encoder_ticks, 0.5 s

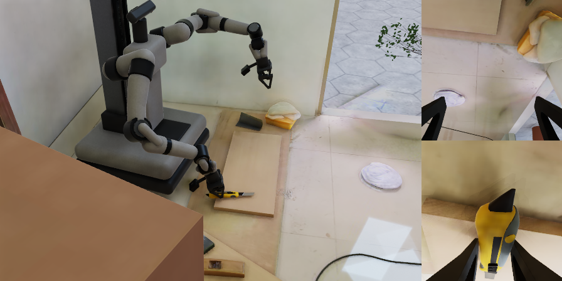R joints -23 45 -58 -94 -120 -38 -19, 388 -145 48, 31 16 -94, -43 90 1, 32. L joints -21 82 -7 -112 -45 -57 -58, 448 368 348, 30 9 -95, -28 96 1, 89. Camera 843 -1511 1309, -28 77 -56, 94 34 0
1783,2560,1389,978,682,1617,1833,32,1813,2977,1964,769,1535,1401,1389,89

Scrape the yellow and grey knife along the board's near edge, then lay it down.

1774,2549,1379,939,710,1590,1786,0,1813,2977,1964,769,1535,1401,1389,89
